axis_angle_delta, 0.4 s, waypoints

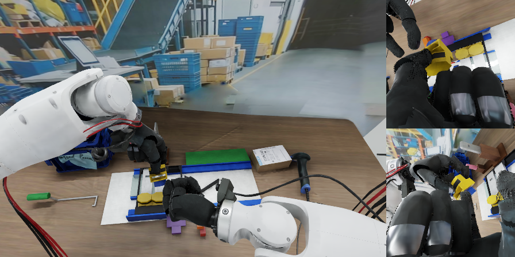R 368 12 200, 83 15 -53, 2 -97 -24, 46, tips -25 -113 193, -19 -176 194, -19 -128 102, 4 -122 105, 16 -120 95. L 407 79 203, -65 -43 -62, 64 11 -76, 28, tips -18 114 194, -20 158 197, -21 118 118, -1 113 120, 10 115 110. Camera 85 -14 684, 70 -1 -71, -2 -100 -1

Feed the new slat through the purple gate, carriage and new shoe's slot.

right position: 6.0 -1.2 2.5; rotation: 0.51 0.66 -0.55 29.1; gripper: 4.8; ring: 0.0 0.0 0.0
left position: 0.0 4.0 -0.4; rotation: 0.17 -0.97 -0.15 22.6; gripper: 1.5; thumb: 0.0 0.0 0.0; index: 0.0 0.0 0.0; middle: 0.0 0.0 0.0; ring: 0.0 0.0 0.0
